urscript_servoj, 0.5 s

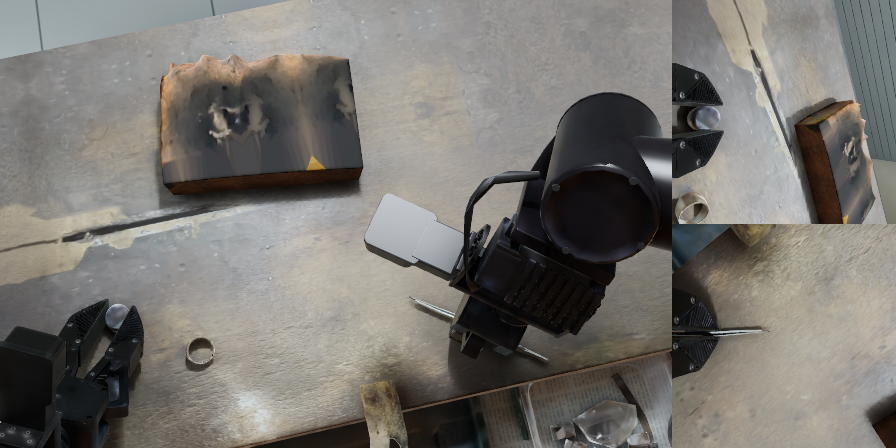R joints -76 -44 93 -114 -111 71 -40, 308 -127 19, 4 6 -100, 86 -51 1, 6. L joints 39 15 6 -144 6 47 -14, 334 218 21, 72 -24 -65, -31 -95 0, 23. Camera 143 16 971, 28 -2 -96, -8 -100 0
servoj([-1.3250, -0.7697, 1.6208, -1.9898, -1.9298, 1.2397, -0.6899]) # right
rq_move(241) # right
servoj([0.6790, 0.2657, 0.1098, -2.5051, 0.1105, 0.8250, -0.2358]) # left
rq_move(197) # left

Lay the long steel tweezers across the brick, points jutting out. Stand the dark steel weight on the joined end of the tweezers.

servoj([-1.4561, -0.6834, 1.6837, -2.1795, -1.8722, 1.3213, -0.8151]) # right
rq_move(255) # right
servoj([0.6565, 0.3013, 0.1356, -2.6286, 0.1963, 0.9715, -0.1828]) # left
rq_move(255) # left
